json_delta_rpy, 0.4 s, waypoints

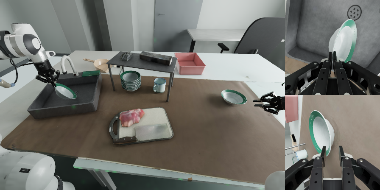R 556 -627 73, 58 55 -60, -44 -42 -80, 29. L 493 657 174, -5 -1 -100, 61 -79 -2, 6. Camera -73 3 623, 75 11 -65, 12 -99 -2

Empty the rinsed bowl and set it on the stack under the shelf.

{"right": {"rotation": {"roll": 0.0, "pitch": 0.1, "yaw": 0.0}}, "left": {"position": {"x": 15.6, "y": -31.2, "z": 5.1}, "rotation": {"roll": -21.2, "pitch": -17.6, "yaw": -1.7}, "grip": 0.01}}
